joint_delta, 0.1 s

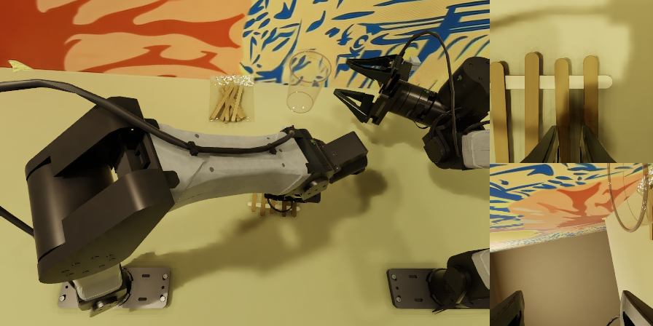R joints 8 94 31 60 -54 100, 353 -124 186, 47 88 -2, -18 7 -98, 64. L joints -65 111 74 -42 -14 -59, 199 -25 27, 29 -5 -95, -10 -100 2, 17. Camera -13 70 587, 43 0 -90, 0 -100 1

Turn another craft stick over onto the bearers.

R500503502498495500500 L502506504495494507501
